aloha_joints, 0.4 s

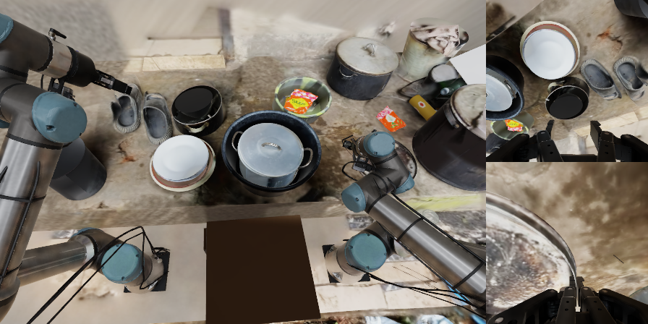R joints -62 -55 -140 -54 62 48, 400 -474 90, 52 -24 -82, 42 91 -1, 4. L joints 65 -116 86 -95 -93 4, 400 343 440, 50 -29 -82, 50 87 0, 55. Camera -168 17 906, 54 -2 -84, -4 -100 0
[1.130, -2.023, 1.493, -1.652, -1.620, 0.062, 0.63, -1.074, -0.953, -2.437, -0.935, 1.089, 0.836, 0.05]

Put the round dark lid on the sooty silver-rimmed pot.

[1.130, -2.023, 1.493, -1.652, -1.620, 0.062, 0.62, -1.061, -0.912, -2.391, -1.023, 1.083, 0.849, 0.00]
